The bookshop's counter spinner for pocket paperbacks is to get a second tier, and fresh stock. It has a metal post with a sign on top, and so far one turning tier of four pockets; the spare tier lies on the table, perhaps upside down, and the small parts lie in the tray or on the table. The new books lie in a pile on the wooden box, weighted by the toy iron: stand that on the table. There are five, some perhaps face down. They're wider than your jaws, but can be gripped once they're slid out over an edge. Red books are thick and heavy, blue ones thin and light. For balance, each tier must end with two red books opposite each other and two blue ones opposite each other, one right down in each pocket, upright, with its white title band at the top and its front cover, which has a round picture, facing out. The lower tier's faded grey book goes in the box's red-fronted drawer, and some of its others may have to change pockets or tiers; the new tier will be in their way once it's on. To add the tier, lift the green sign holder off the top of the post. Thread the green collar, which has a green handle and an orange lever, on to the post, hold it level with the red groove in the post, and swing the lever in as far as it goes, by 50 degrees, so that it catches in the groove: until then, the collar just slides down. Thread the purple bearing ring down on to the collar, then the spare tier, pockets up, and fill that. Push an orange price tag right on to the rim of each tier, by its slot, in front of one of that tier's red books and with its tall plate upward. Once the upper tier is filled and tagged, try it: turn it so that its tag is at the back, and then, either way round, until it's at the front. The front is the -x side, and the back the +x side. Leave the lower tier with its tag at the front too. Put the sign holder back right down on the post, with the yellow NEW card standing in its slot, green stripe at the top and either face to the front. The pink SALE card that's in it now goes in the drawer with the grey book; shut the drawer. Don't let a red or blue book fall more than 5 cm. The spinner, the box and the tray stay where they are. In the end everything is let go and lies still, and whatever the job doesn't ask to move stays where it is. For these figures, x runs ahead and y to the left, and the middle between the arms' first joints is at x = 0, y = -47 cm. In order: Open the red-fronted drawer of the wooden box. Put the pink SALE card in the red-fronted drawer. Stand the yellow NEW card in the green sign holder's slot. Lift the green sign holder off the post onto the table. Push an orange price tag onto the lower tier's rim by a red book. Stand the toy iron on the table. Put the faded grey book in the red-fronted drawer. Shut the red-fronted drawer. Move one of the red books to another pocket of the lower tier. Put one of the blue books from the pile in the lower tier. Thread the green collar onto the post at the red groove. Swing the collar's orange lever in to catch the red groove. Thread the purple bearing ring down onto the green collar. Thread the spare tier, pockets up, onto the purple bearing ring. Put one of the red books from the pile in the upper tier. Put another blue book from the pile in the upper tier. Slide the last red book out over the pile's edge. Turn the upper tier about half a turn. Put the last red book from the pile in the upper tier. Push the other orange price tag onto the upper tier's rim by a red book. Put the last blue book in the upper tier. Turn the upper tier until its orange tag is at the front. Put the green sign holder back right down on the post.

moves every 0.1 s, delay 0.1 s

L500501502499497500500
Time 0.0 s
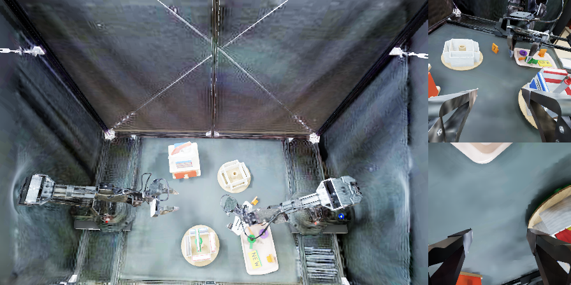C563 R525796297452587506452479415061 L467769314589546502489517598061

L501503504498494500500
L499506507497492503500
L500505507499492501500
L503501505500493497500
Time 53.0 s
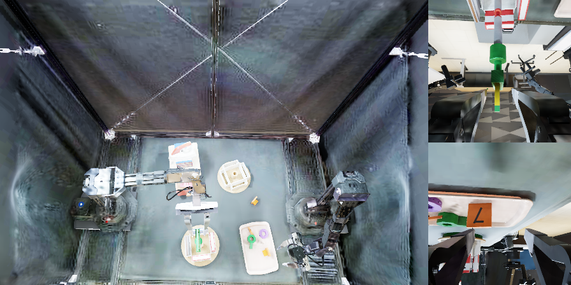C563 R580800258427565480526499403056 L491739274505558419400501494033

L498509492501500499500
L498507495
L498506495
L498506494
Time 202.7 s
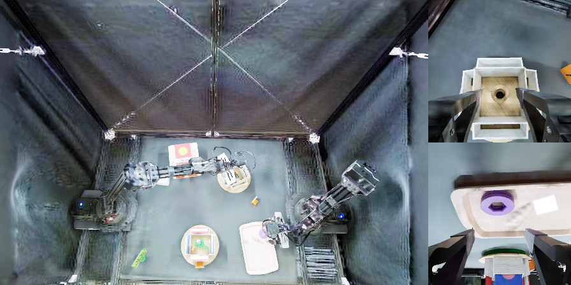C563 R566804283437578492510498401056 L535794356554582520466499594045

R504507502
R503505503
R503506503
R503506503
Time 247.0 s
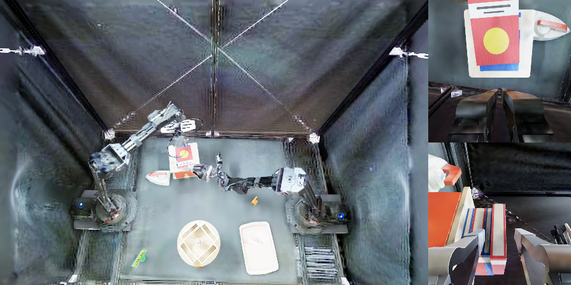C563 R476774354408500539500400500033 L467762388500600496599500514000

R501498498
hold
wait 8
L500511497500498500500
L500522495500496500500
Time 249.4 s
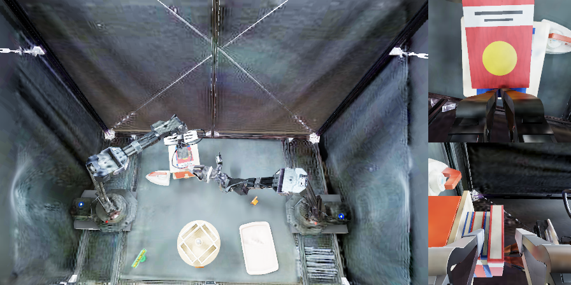C563 R476774353408500538499400499035 L469775380501600497598500520000

L497490504
L495483513
L494470521
L490462526
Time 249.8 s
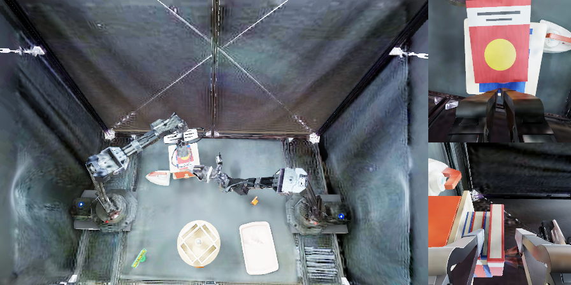C563 R476774353408500538499400499035 L469770382501600497598500519000

L491473518
L495488509
L499498502
hold
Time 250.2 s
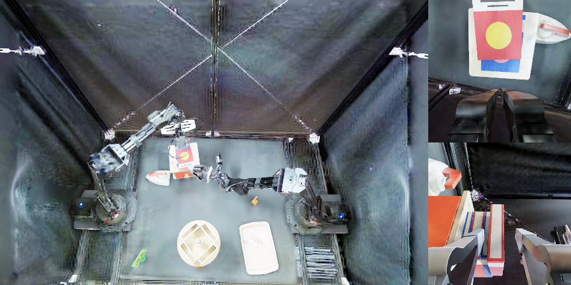C563 R476774353408500538499400499035 L467762387501600497598500520000

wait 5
R500500504
R499500506
R499500508500499500500
R499499512
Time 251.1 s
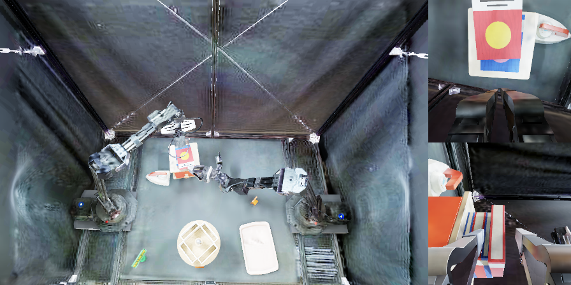C563 R476774353407501537498400499035 L467762387501600497598500520000

R498498514500499501500
R497498513
R498501510
R498503506
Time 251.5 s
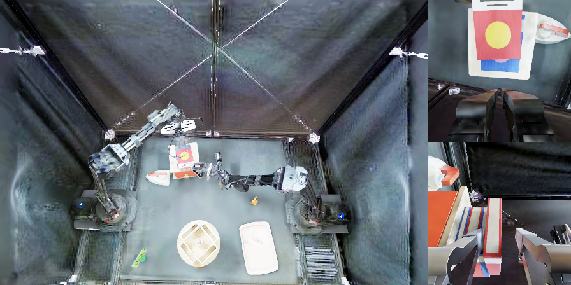C563 R476773356407500536499400499035 L467762387501600497598500520000

R498504503
R499504503
R499504503
R499504503499500500464
R499503503499500500464
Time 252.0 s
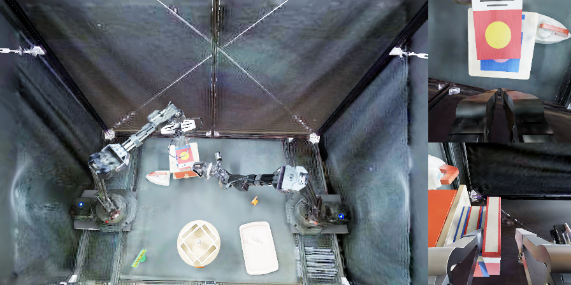C563 R476773356407500536499400499028 L467762387501600497598500520000

R499501502500500500479
R500501503500500500482
R500501502500500500482
R500500501500500500482
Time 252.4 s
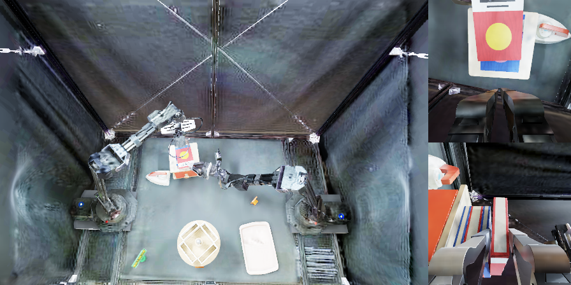C563 R475773356406500535499400499018 L467762387501600497598500520000

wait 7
R501494498
R502490495
R503480486499501501490
R505472476497501501490
R506466466491504503490
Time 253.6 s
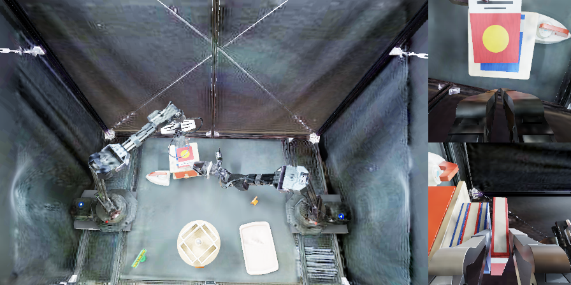C563 R476771357407502538499400501018 L467762387501600497598500520000

R507466461486506504490
R508468460483508505490
R510469462482509505490
R512470464481510506490
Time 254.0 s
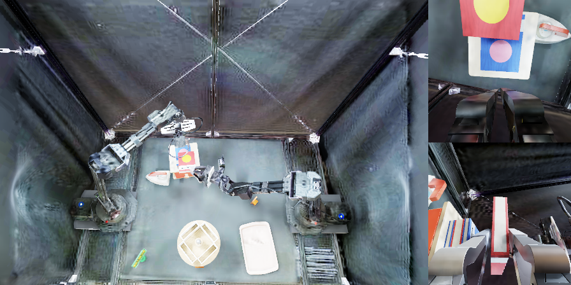C563 R478761347411505546504402518018 L467762387501600497598500520000

R512470463480510506490
R512471463480510505490
R511469463480510506490
R511467463480510507490
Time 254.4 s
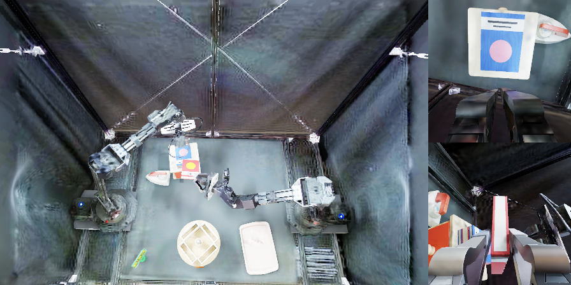C563 R482755337418512555512408537018 L467762387501600497598500520000

R511467463481510507490
R511468463481510507490
R511469462480510507490
R512469463480510506490
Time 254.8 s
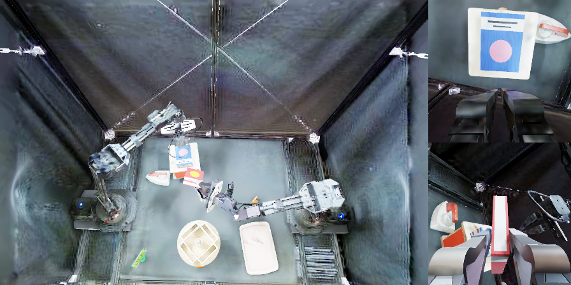C563 R486746325426522564527422557018 L467762387501600497598500520000

R512469462481510506490
R512471461481510506490
R513471461481509506490
R513473461481509506490
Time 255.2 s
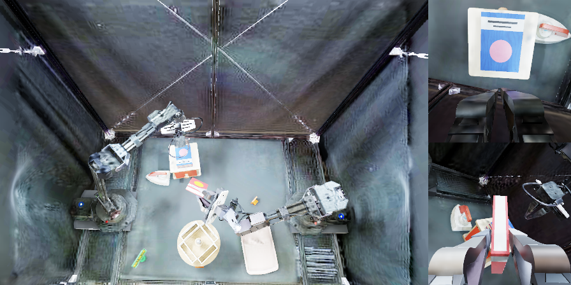C563 R490737314434533568541440569018 L467762387501600497598500520000

R513474461481509506490
R512477460480509505490
R512481459480509505490
R512483459481510505490
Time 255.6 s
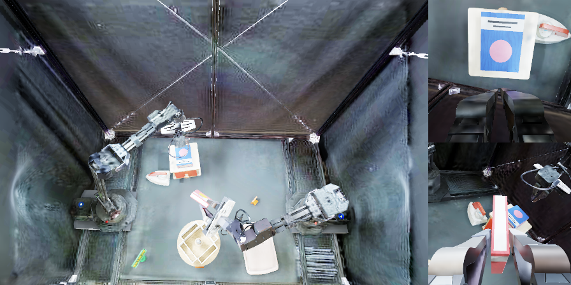C563 R495729303441545567554461574018 L467762387501600497598500520000

R513485458481509505490
R509490470488505503490
R508494472489504503490
R507497473489505504490
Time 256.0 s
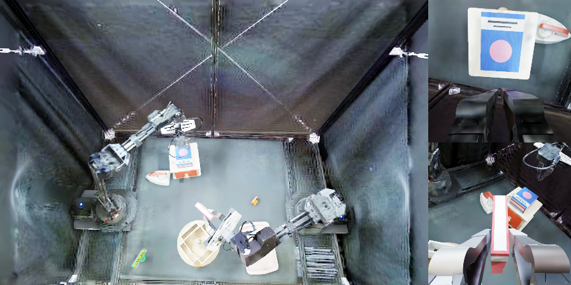C563 R498725293446555563564477574018 L467762388501600497598500520000

R508498472489505504490
R506498477493502502490
R504503482494502502490
R503506487494502502490
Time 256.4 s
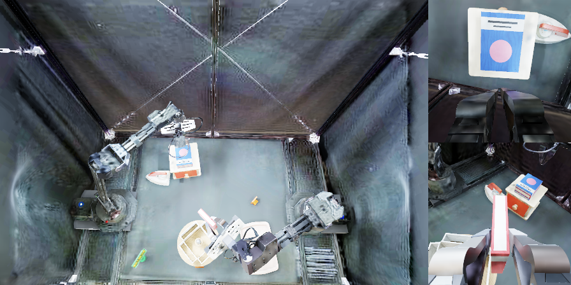C563 R501725286449561560570489571018 L467762388501600497598500520000

R502508488494502502490
R502507488495501502490
R502508488495501502490
R502509488496500501490
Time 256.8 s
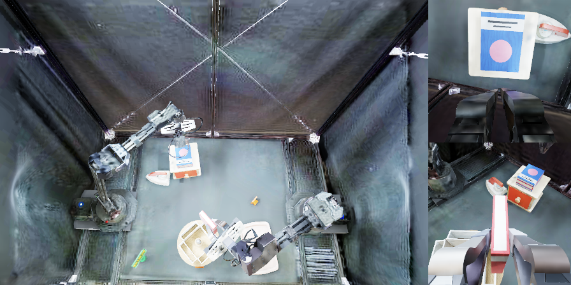C563 R501728284450564558573496568018 L467762388501600497598500520000

R502509489496500501490
R502509489497500501490
R502506490
R502504492
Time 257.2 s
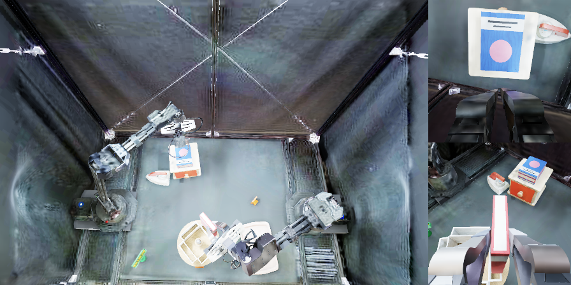C563 R502730283451567556575501566018 L467762388501600497598500520000

R501503492
R501503493
R501502493
R501502493
R501501494
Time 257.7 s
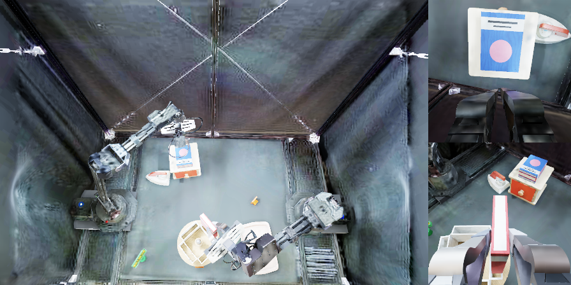C563 R502730282450567556575501566018 L467762388501600497598500520000

R501500497
hold
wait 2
R501503500501500499490
R501506499501500497490
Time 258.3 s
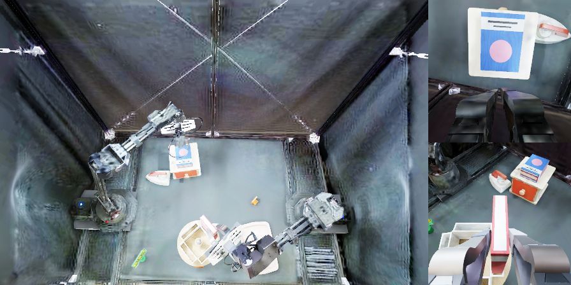C563 R502731281450567555574500567018 L467762388501600497598500520000

R501505499
R501506500
R501507500
R500507500
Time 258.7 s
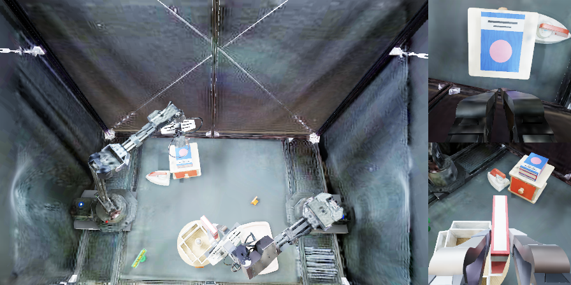C563 R502733281451567556574498567018 L467762388501600497598500520000

R500506499
R500504500
R500504501
R500502501
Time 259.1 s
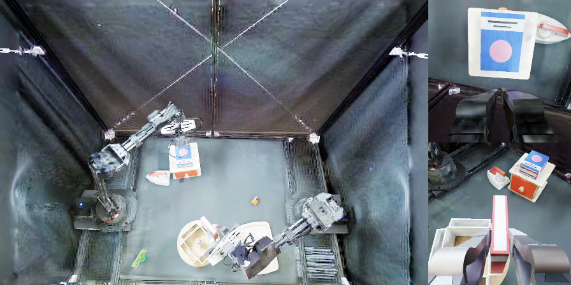C563 R502735281451567556574498567018 L467762388501600497598500520000

R500501502
R499500502
R499500503500501501490
R499499502
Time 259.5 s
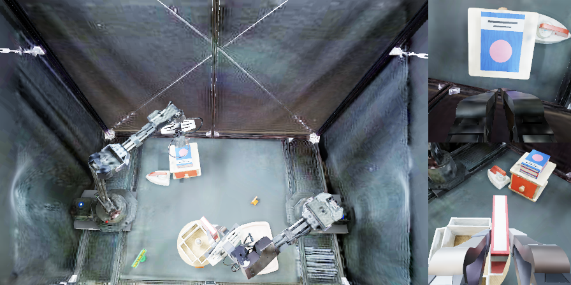C563 R502736281451567556574498567018 L467762388501600497598500520000

R499498501501500501490
R499499500502500502490
R500500499502500503490
R502501497503500503490
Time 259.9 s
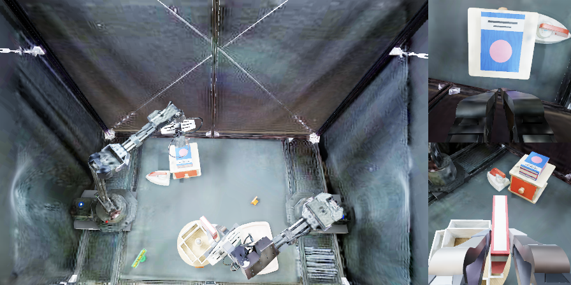C563 R502736281451565557575498567018 L467762388501600497598500520000

R503501496504499504490
R504499496505499505490
R505498495505500506490
R505496496504500506490
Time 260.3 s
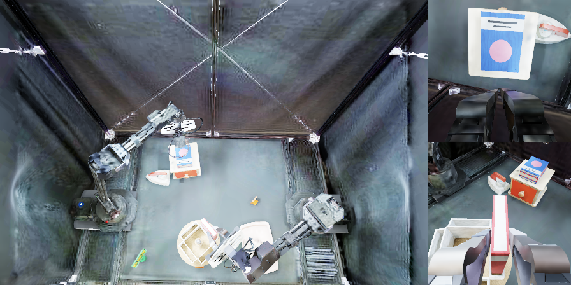C563 R502738279448560561575497567018 L467762388501600497598500520000

R504495497504500505490
R501493498502500503490
R498492499
R498494499
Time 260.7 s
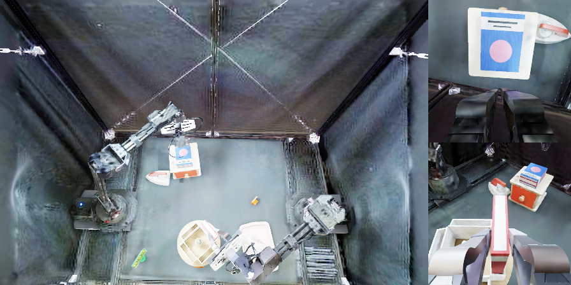C563 R503739278445555563574497567018 L467762388501600497598500520000

R498494499
R498495499
R498494499
R498494499
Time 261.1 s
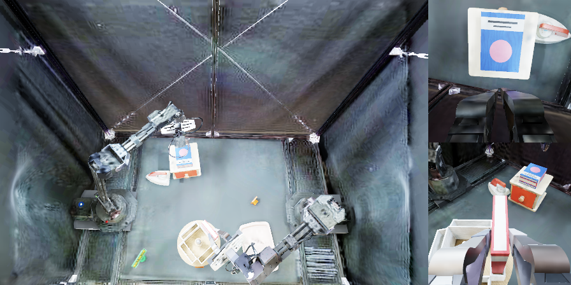C563 R503738278446555563575498566018 L467762388501600497598500520000

R499496500
R499497500
hold
hold
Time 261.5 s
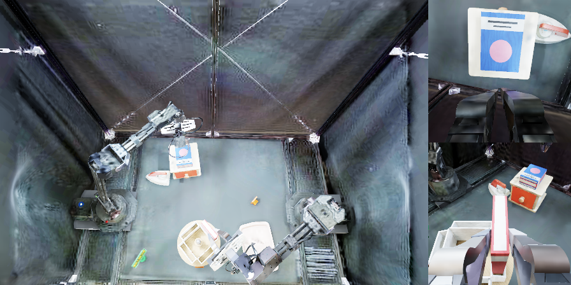C563 R503737278445555563575498566018 L467762388501600497598500520000

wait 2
R500502500
R501505501
R501508502
R502510502
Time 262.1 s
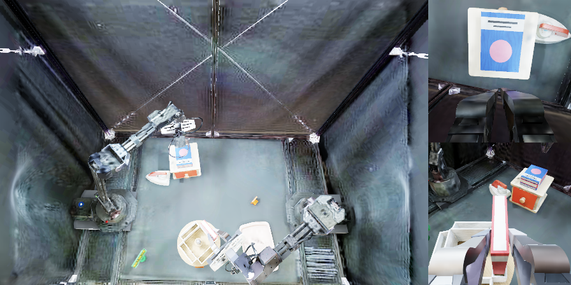C563 R502737278445555563575499567018 L467762388501600497598500520000

R502512502
R503510503
R503511502
R503511502
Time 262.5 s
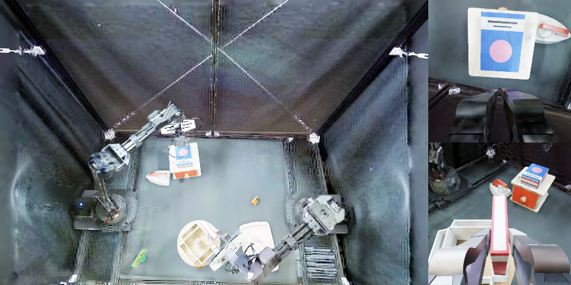C563 R502740278444554563574499567018 L467762388501600497598500520000

R503509502
R502506502
R502505502
R503505502
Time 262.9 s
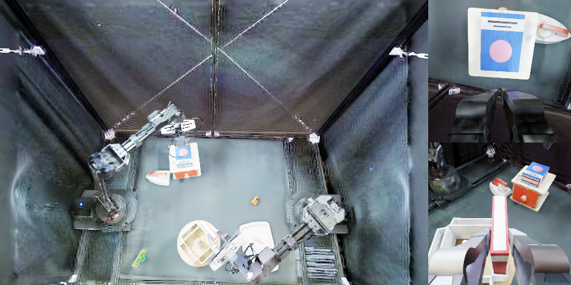C563 R502741278444554563574499567018 L467762388501600497598500520000

R503505502
R502505502
R502504502
R502501502
R502500501
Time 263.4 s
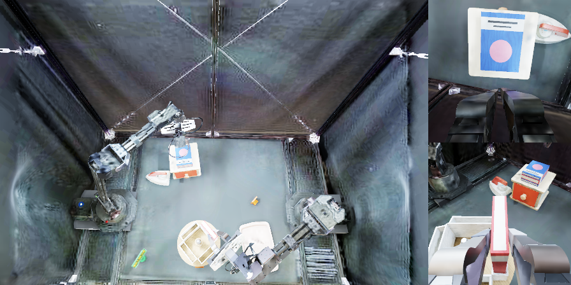C563 R502742278445555563574499567018 L467762388501600497598500520000

hold
R501498502
R500498501
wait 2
R500505501
R500510502
R500513501
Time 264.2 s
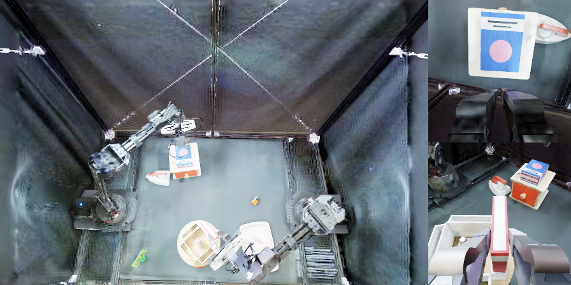C563 R503743278445555563575499567018 L467762388501600497598500520000

R500512501
R500511501
R500510501
R500511500
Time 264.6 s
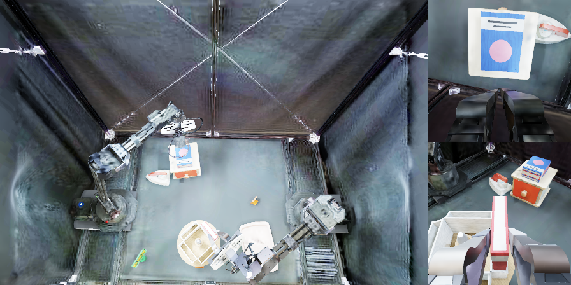C563 R503747278444555562574499567018 L467762388501600497598500520000

R500509500
R499508500
R499508500
R499507500
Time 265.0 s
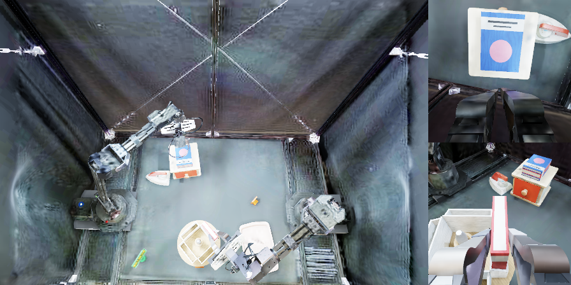C563 R503748278444555562574500567018 L467762388501600497598500520000

R499507500
R499506501501500499515
R499507500501500499515
R499506500501500499512
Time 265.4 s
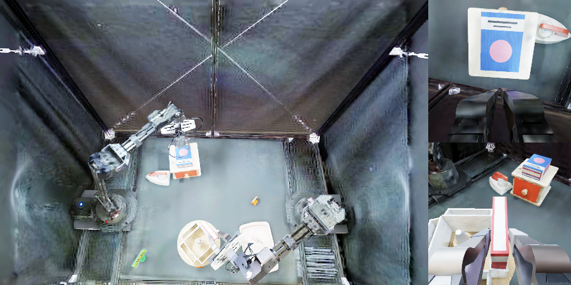C563 R503748278444555562574500567024 L467762388501600497598500520000

R499506500
R499505499
R499505500
R499503500
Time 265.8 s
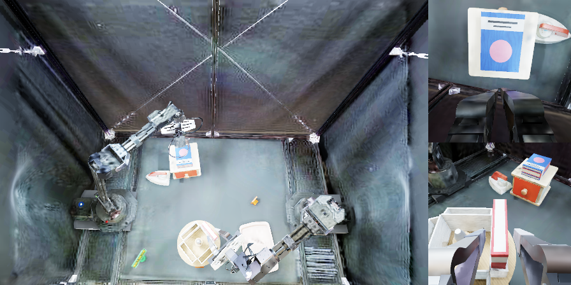C563 R503749278444555563574499567031 L467762388501600497598500520000

hold
hold
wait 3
R507493493 L500509505500502500500
R513486485 L499518511500505500500
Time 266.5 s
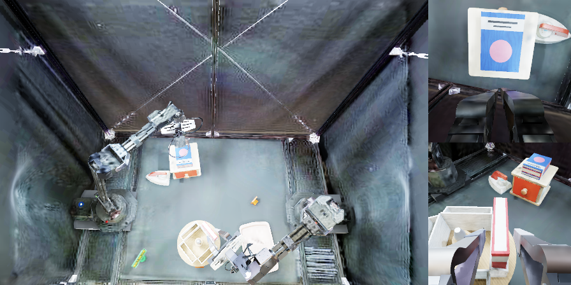C563 R503750278445555563575498567031 L467762388501600497598500520000

R515473486501499499500 L499527509500506500500
R514461489502497499500 L497532506500505501500
R510467495 L498522502
R514473508505497498500 L499520499
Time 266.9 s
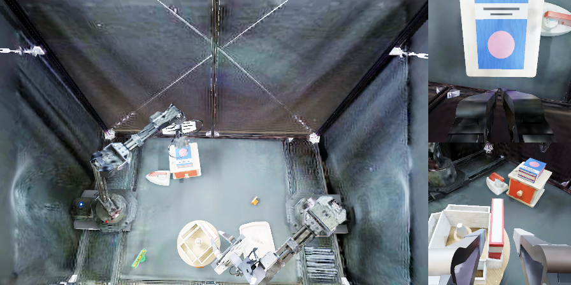C563 R507744275446554565574494567031 L467770391501600497599499514000

R520475518510496495500 L499522497
R519480517510496495500 L499519497
R517491523511496495500 L499512497
R515500530513494493500 L499505498
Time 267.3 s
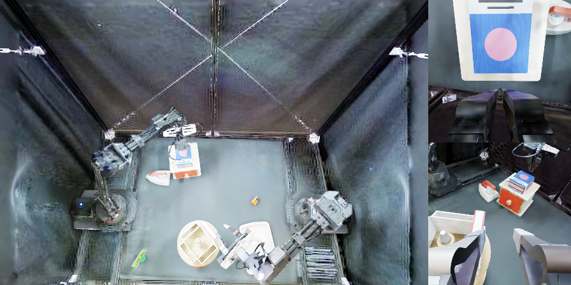C563 R512737281447550568571483568031 L467776391501600498599500514000

R512501527511495494500 L499503498
R507505531511496494500 L499503498
R505511534513495493500 L499503498
R503511529511496494500 L499503498
